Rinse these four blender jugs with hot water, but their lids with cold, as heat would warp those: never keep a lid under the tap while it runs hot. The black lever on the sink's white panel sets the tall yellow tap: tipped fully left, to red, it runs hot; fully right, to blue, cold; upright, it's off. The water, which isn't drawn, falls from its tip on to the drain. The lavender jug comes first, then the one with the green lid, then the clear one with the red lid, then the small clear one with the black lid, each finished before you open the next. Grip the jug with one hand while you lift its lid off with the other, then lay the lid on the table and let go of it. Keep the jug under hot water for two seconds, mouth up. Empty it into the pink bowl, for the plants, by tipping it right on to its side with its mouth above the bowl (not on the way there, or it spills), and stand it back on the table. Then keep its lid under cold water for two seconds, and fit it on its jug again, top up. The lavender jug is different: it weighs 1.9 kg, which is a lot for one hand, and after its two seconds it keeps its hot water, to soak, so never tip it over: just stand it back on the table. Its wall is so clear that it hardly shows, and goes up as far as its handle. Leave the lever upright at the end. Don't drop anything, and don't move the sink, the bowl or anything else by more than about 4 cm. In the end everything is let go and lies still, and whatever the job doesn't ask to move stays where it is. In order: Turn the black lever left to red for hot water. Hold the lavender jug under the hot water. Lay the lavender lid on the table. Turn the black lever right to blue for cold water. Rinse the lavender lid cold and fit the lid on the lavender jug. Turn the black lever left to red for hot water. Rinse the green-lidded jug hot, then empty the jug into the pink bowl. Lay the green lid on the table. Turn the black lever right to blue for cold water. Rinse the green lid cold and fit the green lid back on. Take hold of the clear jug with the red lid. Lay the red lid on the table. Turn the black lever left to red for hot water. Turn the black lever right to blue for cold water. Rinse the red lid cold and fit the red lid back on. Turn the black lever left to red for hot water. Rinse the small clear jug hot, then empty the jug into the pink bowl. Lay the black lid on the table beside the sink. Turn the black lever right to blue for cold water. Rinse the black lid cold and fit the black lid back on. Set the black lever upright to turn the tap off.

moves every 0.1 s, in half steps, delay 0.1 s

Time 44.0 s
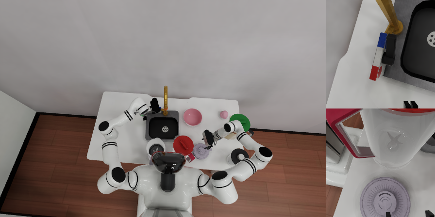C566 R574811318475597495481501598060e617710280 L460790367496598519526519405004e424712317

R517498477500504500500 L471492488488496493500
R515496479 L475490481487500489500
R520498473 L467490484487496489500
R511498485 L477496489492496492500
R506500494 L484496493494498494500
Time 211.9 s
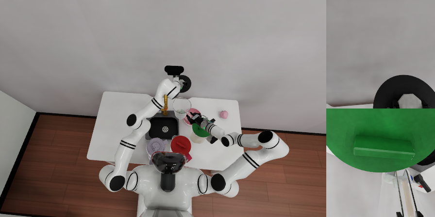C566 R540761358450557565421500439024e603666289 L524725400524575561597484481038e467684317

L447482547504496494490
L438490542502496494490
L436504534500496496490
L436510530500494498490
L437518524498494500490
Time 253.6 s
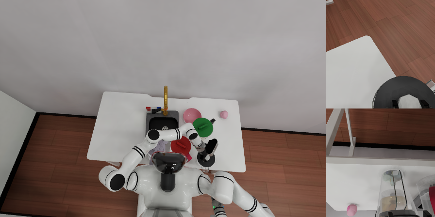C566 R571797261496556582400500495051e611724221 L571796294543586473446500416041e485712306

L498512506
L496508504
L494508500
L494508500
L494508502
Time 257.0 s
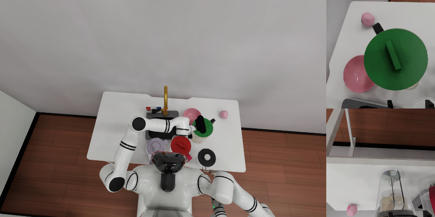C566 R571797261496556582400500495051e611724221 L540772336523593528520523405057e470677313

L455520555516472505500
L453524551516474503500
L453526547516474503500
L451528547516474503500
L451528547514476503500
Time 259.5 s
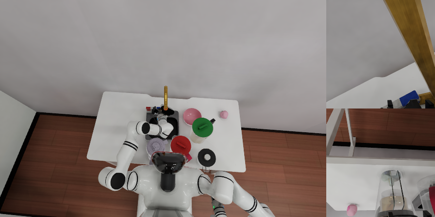C566 R571797261496556582400500495051e611724221 L488801386486567573585546474057e467702318

L468480502499500490500
L470482500499500488500
L470484500499500486500
L470486502499500486500
L470488502499500486500
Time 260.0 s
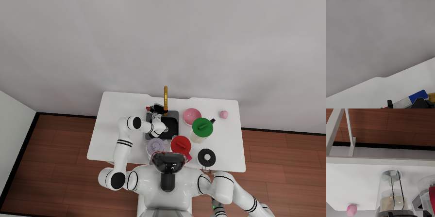C566 R571797261496556582400500495051e611724221 L482796386495569573590535474057e457696321

L472490502501500486500
L474492502501500488500
L478494501499500490500
L480496501499500490500
L482498501500498492500
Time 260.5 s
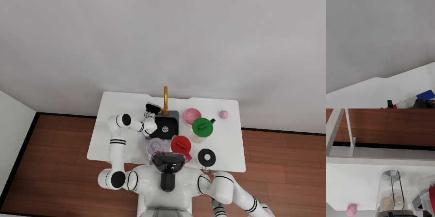C566 R571797261496556582400500495051e611724221 L478795387503569573593524473057e446693322

L482498501500498492500
L482498501500500492500
L484498501
L490500501
L496500500
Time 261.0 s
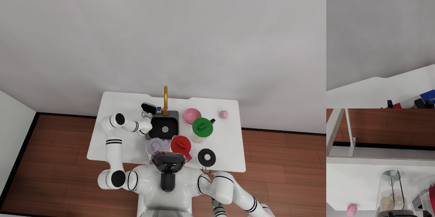C566 R571797261496556582400500495051e611724221 L475794387506569572594520473057e440692322

hold
L503486488
L510474473
L520462465
L524456459
L514448463
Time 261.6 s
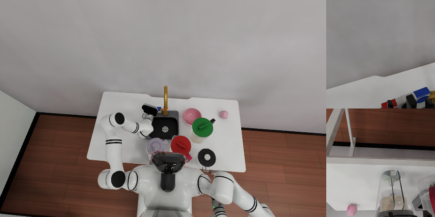C566 R571797261496556582400500495051e611724221 L478788380506569572594520474057e440688321

L504444468
L496446472
L500450474
L501472486
L502488496
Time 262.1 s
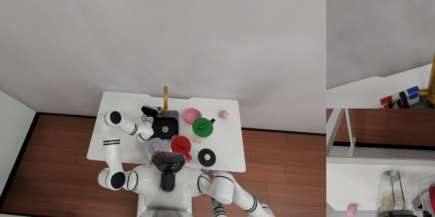C566 R571797261496556582400500495051e611724221 L478777373506569572594520473057e439679319

hold
hold
hold
hold
hold
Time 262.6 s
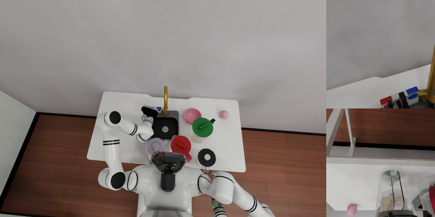C566 R571797261496556582400500495051e611724221 L478776373506569572594520473057e439679319

hold
hold
hold
hold
hold
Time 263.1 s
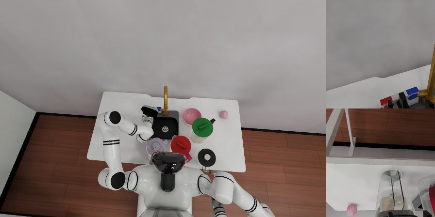C566 R571797261496556582400500495051e611724221 L478776373506569572594520473057e439678319

hold
hold
hold
hold
hold
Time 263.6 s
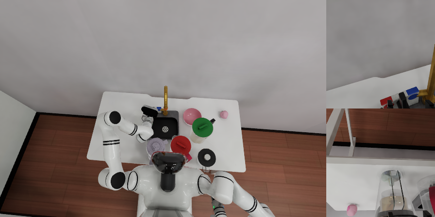C566 R571797261496556582400500495051e611724221 L478776373506569572594520473057e439678319

done
